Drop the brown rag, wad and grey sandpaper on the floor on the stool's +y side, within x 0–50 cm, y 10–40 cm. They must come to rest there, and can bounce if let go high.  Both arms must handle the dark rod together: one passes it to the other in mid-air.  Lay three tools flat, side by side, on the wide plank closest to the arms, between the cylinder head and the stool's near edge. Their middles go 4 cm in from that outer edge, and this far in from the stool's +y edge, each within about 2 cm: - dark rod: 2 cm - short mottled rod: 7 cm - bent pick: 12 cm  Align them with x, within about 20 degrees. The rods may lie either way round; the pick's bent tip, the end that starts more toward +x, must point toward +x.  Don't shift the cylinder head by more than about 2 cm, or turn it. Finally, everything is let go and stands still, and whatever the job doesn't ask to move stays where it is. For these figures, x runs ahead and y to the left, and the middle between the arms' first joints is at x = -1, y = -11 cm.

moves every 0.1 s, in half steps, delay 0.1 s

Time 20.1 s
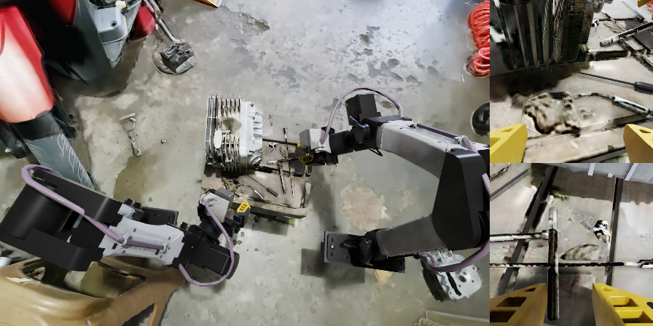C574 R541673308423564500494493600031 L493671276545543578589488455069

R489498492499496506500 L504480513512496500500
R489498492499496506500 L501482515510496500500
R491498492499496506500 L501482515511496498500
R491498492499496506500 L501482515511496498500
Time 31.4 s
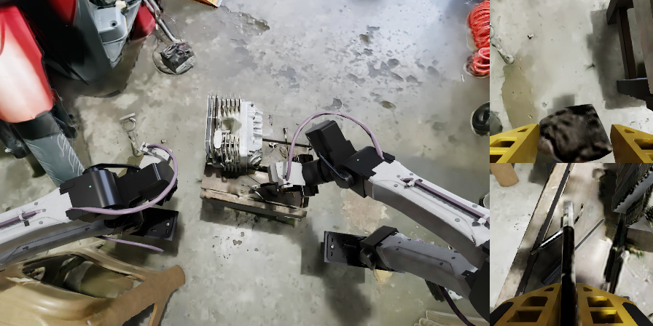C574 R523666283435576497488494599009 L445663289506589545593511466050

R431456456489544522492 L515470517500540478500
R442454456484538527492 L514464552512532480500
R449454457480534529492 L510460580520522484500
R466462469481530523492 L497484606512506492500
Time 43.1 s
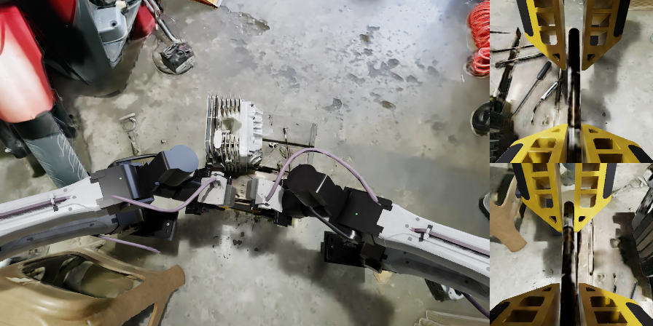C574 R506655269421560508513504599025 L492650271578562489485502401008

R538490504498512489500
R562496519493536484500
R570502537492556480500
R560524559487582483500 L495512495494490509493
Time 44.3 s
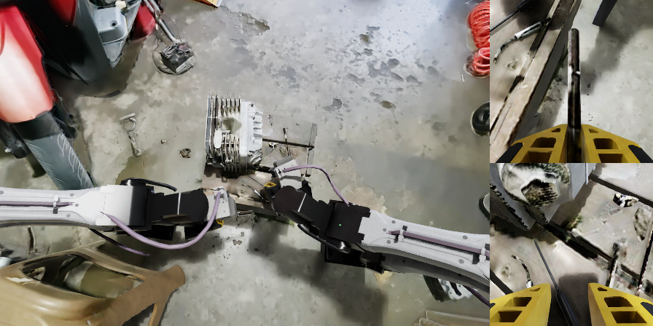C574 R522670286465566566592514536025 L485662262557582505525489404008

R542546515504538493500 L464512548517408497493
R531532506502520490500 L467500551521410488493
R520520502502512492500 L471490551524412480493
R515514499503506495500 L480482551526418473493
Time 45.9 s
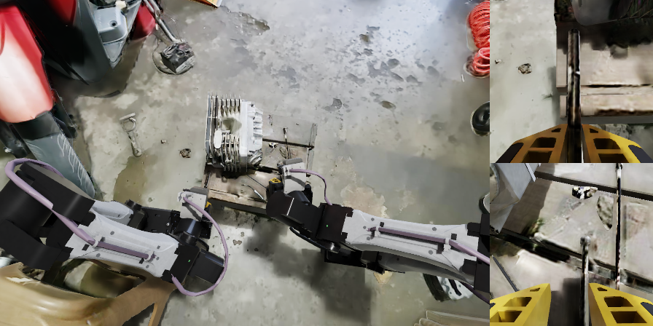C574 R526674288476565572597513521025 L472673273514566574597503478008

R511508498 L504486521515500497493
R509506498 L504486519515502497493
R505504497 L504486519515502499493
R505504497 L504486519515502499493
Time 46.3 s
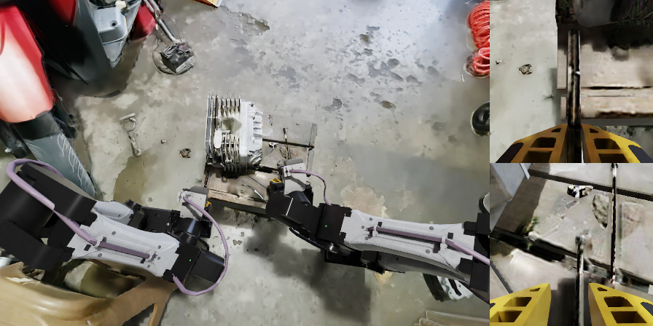C574 R527675288478565573597511520025 L472673274514566574598503479008

R505504497 L503486517515502499493
R505506497 L503486517515502499493
R505506497 L505486517515502499493
R505506497 L505486517515502499493
R503504496 L505486517515502499493
R503504496 L505486517515502499493
R504504499 L503486517515502499493
R504504499 L503488517513502498493
R504504499 L502492513508500500493
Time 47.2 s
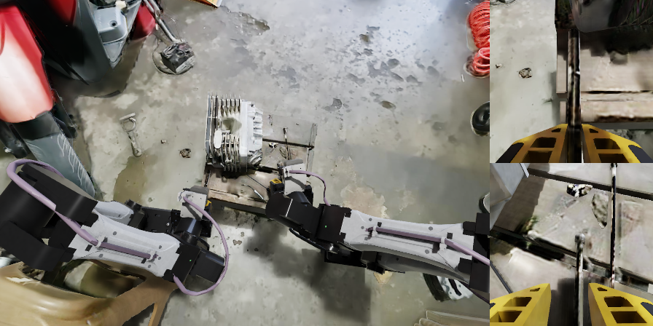C574 R527675287478565573597510520026 L472672274515564576598503478008

R502502498 L500494510508500500493
L500494508506500499493
L500494508506500499493
L501494506
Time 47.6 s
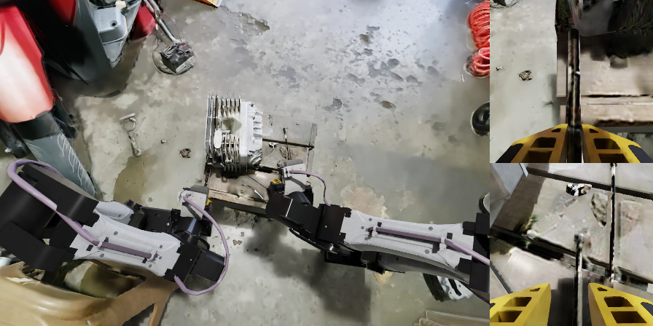C574 R527675287478565573597510520026 L472672275515563576598503478008

L501494506
L501494506
L501494506
L501494506
L501496506
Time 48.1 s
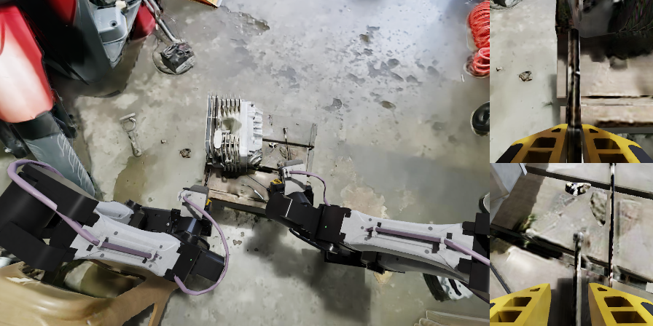C574 R527675287478565573597510520026 L472672275515562577598503478008

L501498504
hold
hold
hold
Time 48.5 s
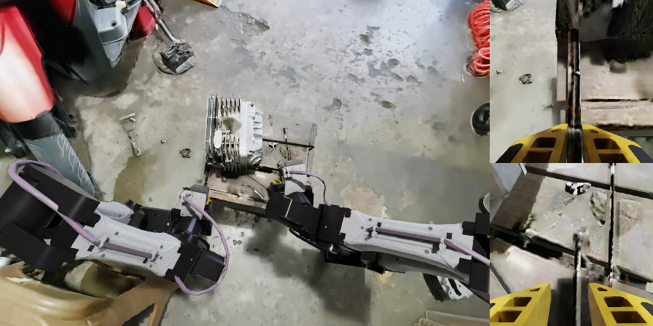C574 R527675287479565573597509520026 L472671276515561578598503478008

R496504501498504500500
R491508502496510497500
R487504504496512499500
R480494508499510504500
R480492508501506504500
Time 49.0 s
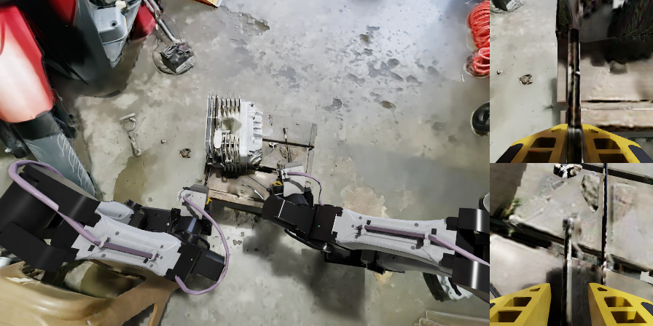C574 R529679286485569571598504517026 L472671276515561578598504478008

R486496507
R489498506502502500500
R489498506500500500500
R487500505
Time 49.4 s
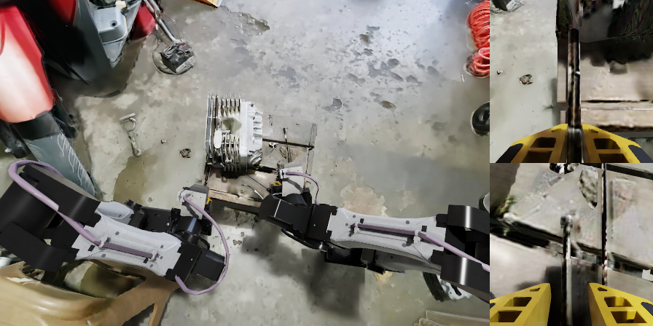C574 R529680286488569571599502515026 L472671276515561578598504478008

R489502504500500500500
R491508502498500498500
R492510500496500497500
R500500500500500500500
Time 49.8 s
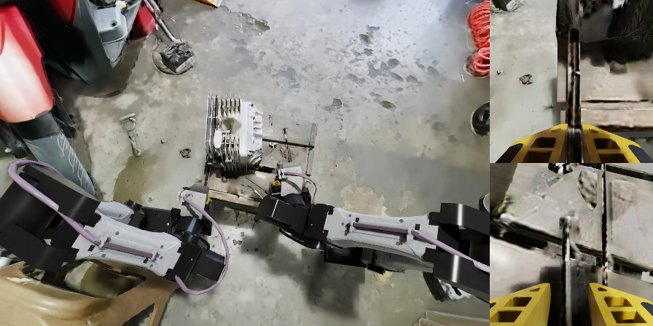C574 R529681287489569572599500514026 L472671276515561578598504478008

R500500500
hold
hold
R500500500500500500474 L506500501497502495493
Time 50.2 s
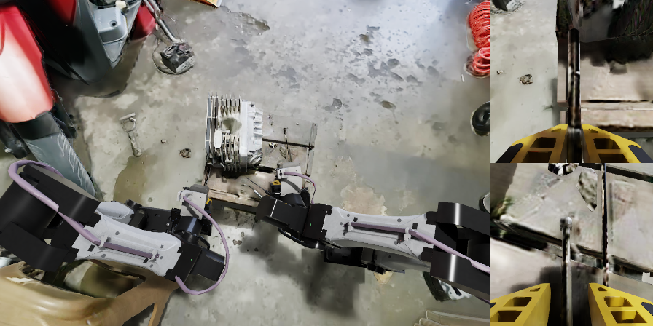C574 R529681287490569572599500514026 L472671276515561578598504478008

R500500500500500500474 L514502503494502489493
R500500500500500500493 L518500504493502486493
R500500500500500500494 L520494504493504486493
R500500500500500500494 L509498504499504496493
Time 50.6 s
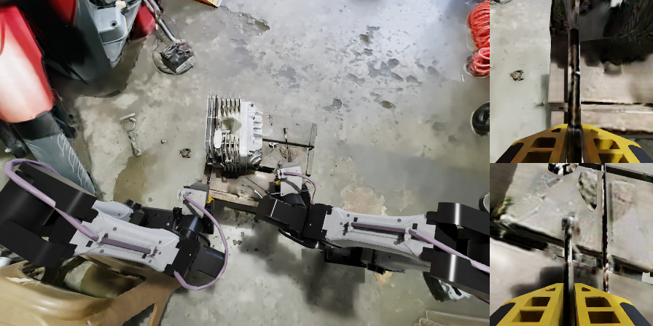C574 R529681287490569572599500514007 L474672276519563576598495480008

R500500500500500500494 L499502504503506505493
L493508505504504511493
L491512504505504513493
L489514504505504515493
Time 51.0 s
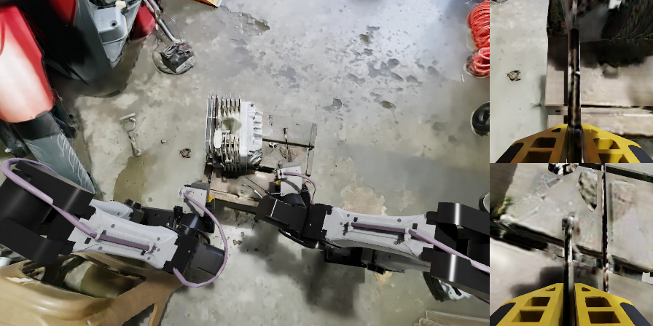C574 R529681287490569572599500514007 L474673277519562576598496479008

L489514504505504513493
L489514504505504513493
L489514504505504515493
L493510503504504511493
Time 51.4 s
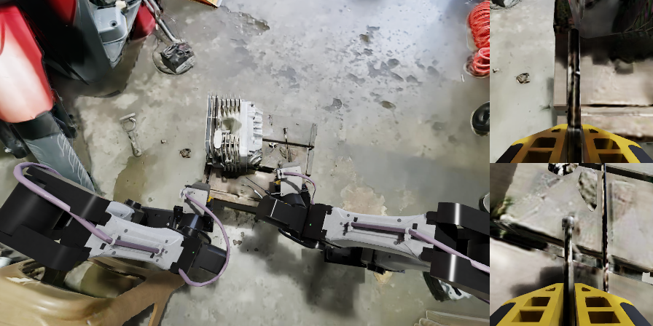C574 R529681287490569572599500514007 L472675278514561578598504479008

L496506499502504509493
L496506497499502506493
L497506495497502505493
L497506495497502505493
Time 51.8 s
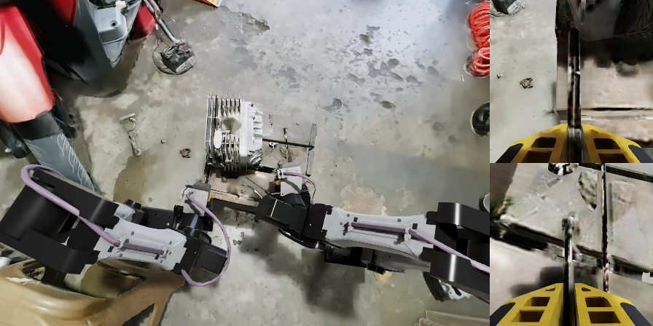C574 R529681287490569572599500514007 L472675279514559579598505478008

L497506495497502505493
L497506495497502505493
L497506495497502505493
L497506495497502505493
L497506495497502505493
L497506495
L497506495
R496486501501500506494 L497506495497500504533
R489474502504500511494 L497506495497500504533
R487454502504500513494 L510490490490500490521
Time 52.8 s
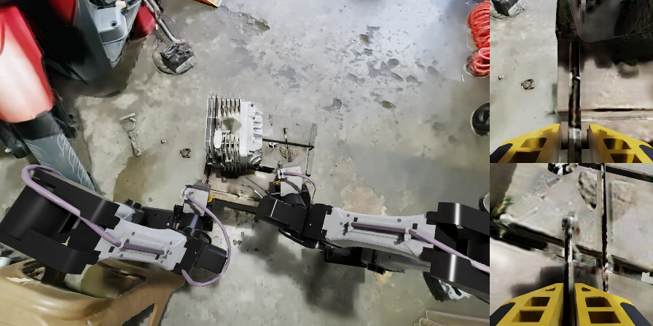C574 R529680287490569572599500514007 L472675279514558580597507478029

R488440500504500511494 L524474482481500474500
R487434495501502506494 L510444482479506473500
R477428493499502504494 L488422487484512478500
R456436485498510508494 L449428512484510507500
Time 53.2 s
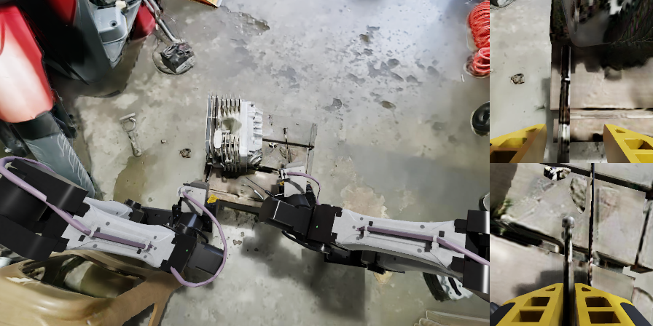C574 R532675285492570571599496515007 L473670278520562576597497477040

R437446477498516512494 L427442530483506531500
R422462470499524516494 L429462541471500541500
R421476466500528518494 L445470538460496537500
R413480468504532519494 L463466529454500525500
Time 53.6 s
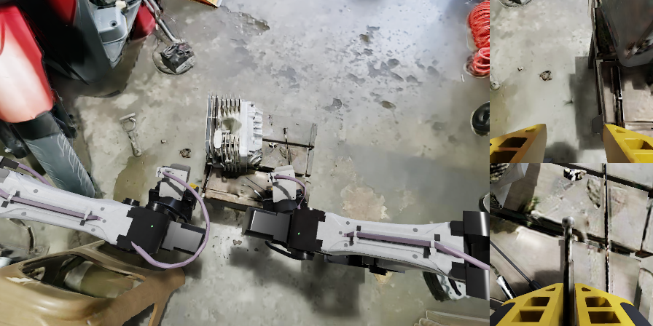C574 R524670279498573568599493511007 L460661285507572569598509481040

R404482470506532520494 L471462525453508519500
R393484483508532520494 L477454524456516507500
R389488494510530520494 L483448525462520496500
R390494510511528518494 L484434529474526489500
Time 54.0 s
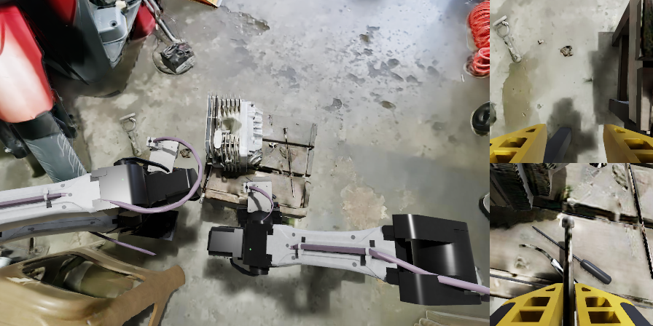C574 R510669273506572569600493499007 L452655292495586551598513487040

R392500521511524516494 L483424533483530484500
R401510527511520515494 L480404541496532481500
R410518533509516514494 L477390544506534481500
R438530532508512512494 L471372551517532485500
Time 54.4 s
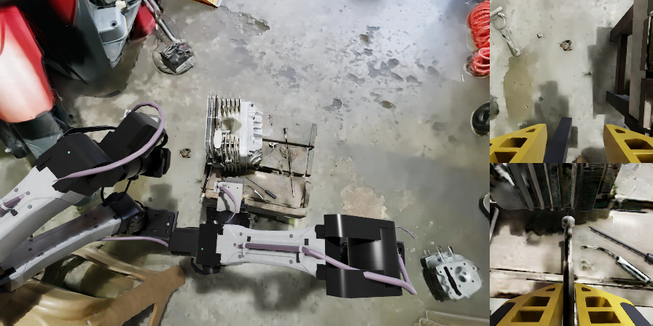C574 R493672275510570571599498488007 L445644300502591542599505486040

R459538531506510511494 L468358557522532490500
R482538529505508507494 L466352569521526496500
R489534524504506501494 L466356579516520499500
R496526520504504499494 L467374591510512500500
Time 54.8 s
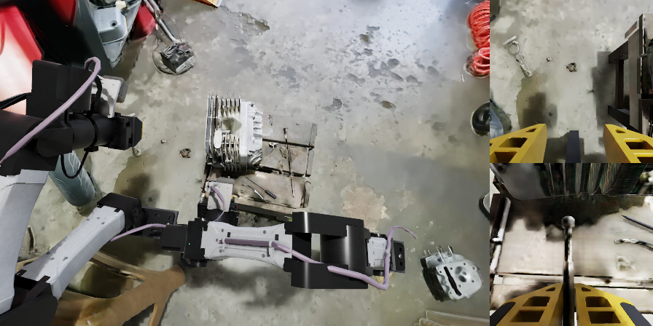C574 R488679277511569571599500485007 L436623311506587549598503483040

R497522516504504499494 L468388598506506499500
R495514513 L470412588504502499500
R496512511 L470430578504500499500
R496512511 L477444554507500497500
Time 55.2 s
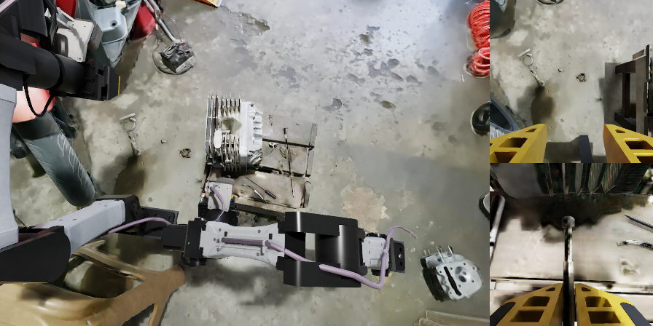C574 R488681278512568573599498485007 L428609327505589546598504483040

R496512511 L481454541509500498500
R496512511 L492466519509500496500
R496512511 L500470508509502496500
R496512511 L506474501509502496500
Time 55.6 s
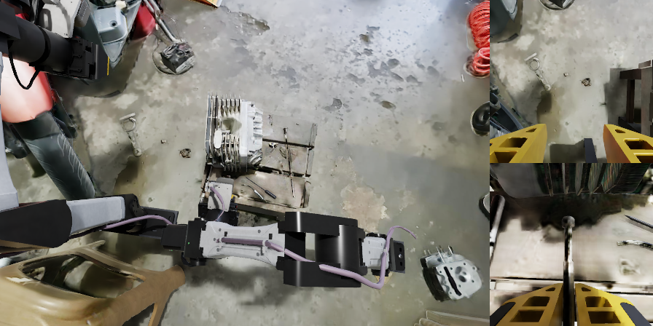C574 R488681278512568573599498485007 L425606334504589545599504484040

R496512509 L506474501507502495500
R498512508 L506476501507500495500
R498512508 L504476501509500496500
R500512508 L504478501509500496500
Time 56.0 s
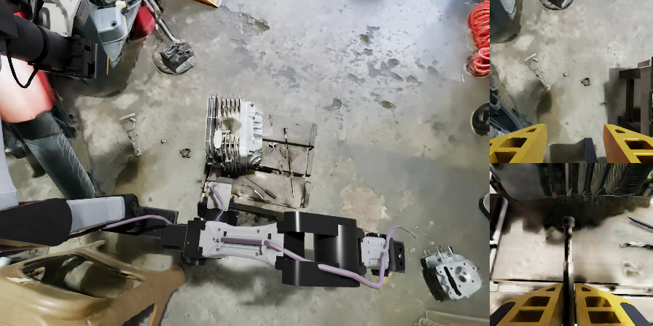C574 R488681278512567573599499485007 L425605334504589545599504483040

R500512508 L504478501509500496500
R501512506 L504478501509500496500
R501512506 L504478499509500496500
R501512506 L506478499509500496500
R501512506 L506478499509500498500
R501512506 L504478501509500498500
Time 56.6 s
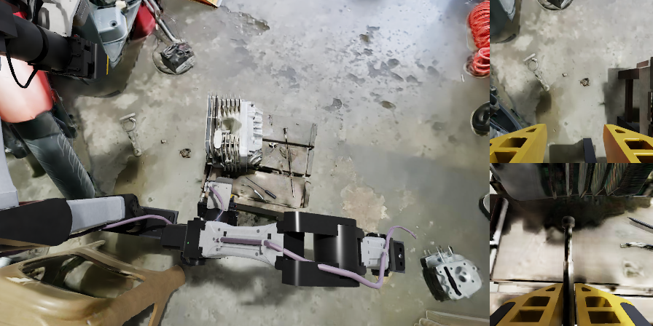C574 R488681278512567573599499485007 L425605334505589545599503483040

R501512506 L504478501509500498500
R501512506 L504478499509500498500
R501512506 L504478501509500498500
R501512506 L504478501509500498500
R501512506 L504478499509500498500
R501512506 L504478501509500498500
R501512506 L504478501509500498500
R501512506 L504478501509500498500
R501512506 L504478499509500498500
R501512506 L504478499509500498500
R501512506 L504482499507500497500
R501512506 L502482498506500499500
R501512506 L502482498506500499500
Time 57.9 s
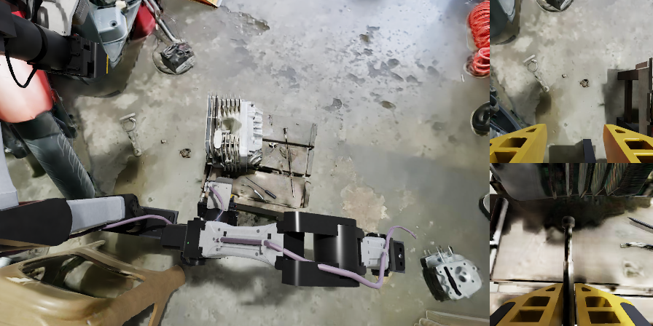C574 R488681278512567573599499485007 L425604334505589546599503483040

R501512506 L502484498
R501512506 L502486498
R501512506 L502486498
R501512506 L502488498
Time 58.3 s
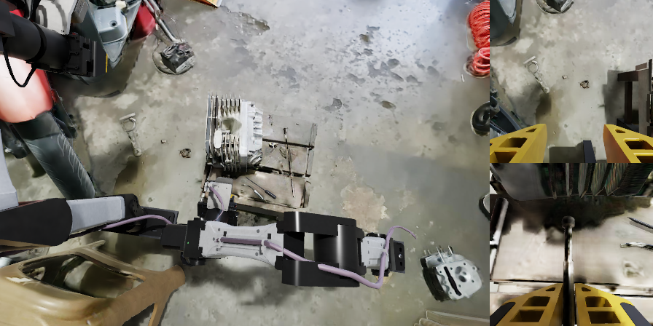C574 R488681278512567573599499485007 L425604334505588547599503483040

R501512506 L503492496
R501512506 L503494496
R501512506 L503494496
R501512506496504499515 L503494496
R501512506496504499515 L503494496
R493488507496504507511 L503494496
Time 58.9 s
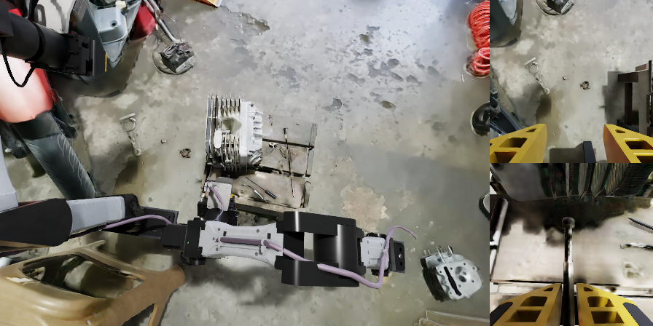C574 R488681279512566574599499485015 L425603334505588548599503483040

R485464501497502516500 L502496498
R503442484500482512500
R519420467502464511500
R541420468498446502500
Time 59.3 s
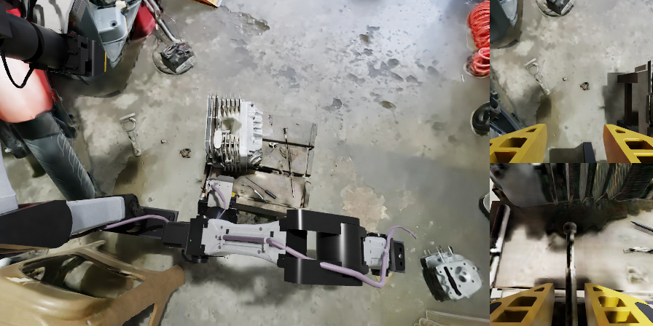C574 R488680279508567574599503486020 L425603334505587548599503483040

R543438470496434497500
R549464481498426491500
R552480484499422485500
R551488488505420485500
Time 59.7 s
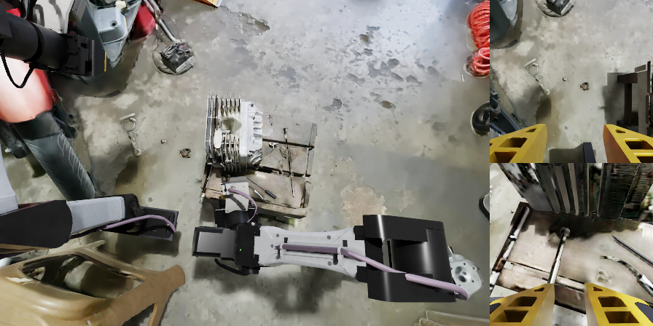C574 R495672275477566571597512520020 L425602334505587548598503483040

R552490496509420487500
R551498500512424490500
R546506503514426491500
R539512500514434491500
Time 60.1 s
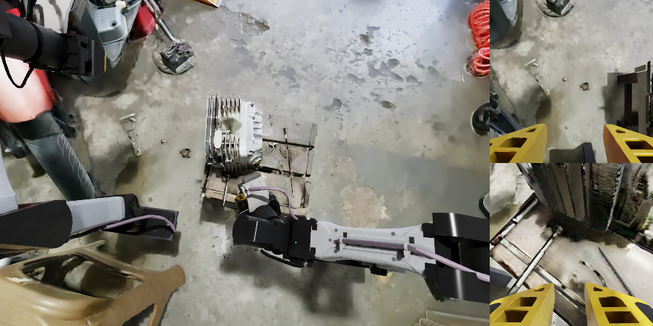C574 R504671278453561564586513550020 L425602334505587549598503483040

R533516497514438491500
R521520488508452489500
R511522484502464488500
R500512482500474492500
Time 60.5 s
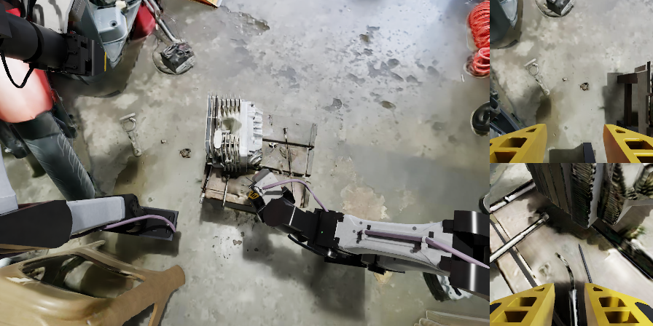C574 R509674280444561557575507566020 L425602334505587549599503483040

R497504485500482498500
R498502487500488500500
R500502490500492500500
R502500492500492500500
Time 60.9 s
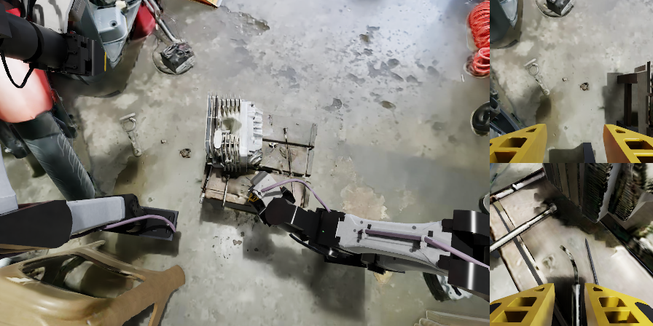C574 R509675279442562554571506570020 L425602334505587549599503483040

R502500492500492500500
R502500492500492500500
R500500492500494500500
R502500492498494500500
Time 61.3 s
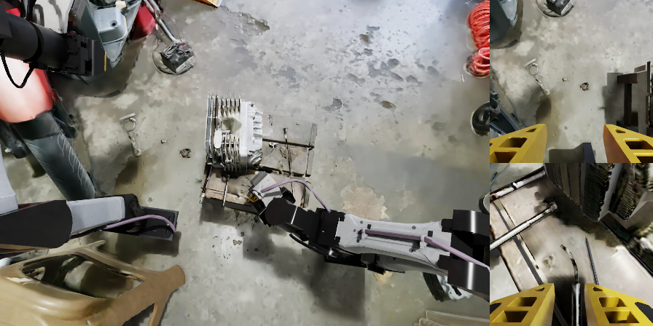C574 R509675279442562553571505571020 L425602334505587549599503483040

R502500492
R500498492
R500498492
R500498492
R499498494
R499498494500494502500
R499498494
R501498494
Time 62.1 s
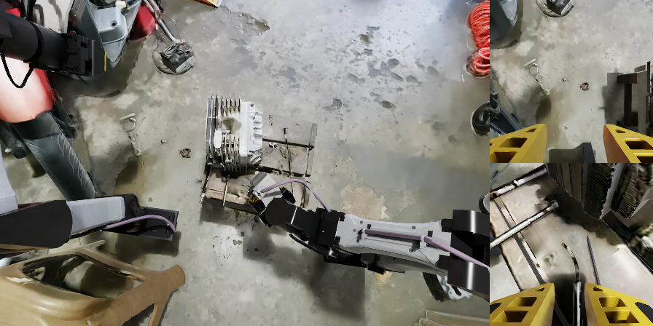C574 R509676279442562553570505571020 L425602334505587549599503483040

R501498494
R501498496
R501496496
R499496496
R501496496
R501496496
R501496496
R501496496
R496500499500498502500
R493502503499502504500
R491506506499504504500
